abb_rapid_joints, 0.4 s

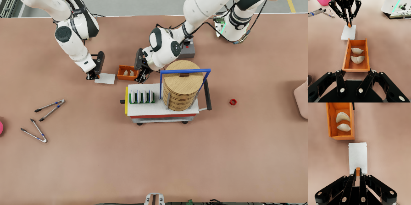R joints 46 4 -14 -161 16 167 -67, 324 -336 43, 0 5 -100, 99 -11 -1, 14. L joints -35 48 -34 -108 -73 180 117, 300 -101 14, -7 -61 -79, -99 11 0, 75. Camera 829 27 933, -35 -2 -94, 0 100 -2
T_ROB_R: MoveAbsJ [45.8,3.9,-13.8,-160.8,16.3,166.6,-66.6], vmax, fine, tool0;
T_ROB_R: g_MoveTo 14.3;
T_ROB_L: MoveAbsJ [-35.0,48.1,-33.6,-108.2,-72.8,179.7,116.6], vmax, fine, tool0;
T_ROB_L: g_MoveTo 75.0;

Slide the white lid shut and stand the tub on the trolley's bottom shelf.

T_ROB_R: MoveAbsJ [45.6,-7.7,-13.0,-167.9,5.7,163.9,-49.4], vmax, fine, tool0;
T_ROB_R: g_MoveTo 0.0;
T_ROB_L: g_MoveTo 35.1;
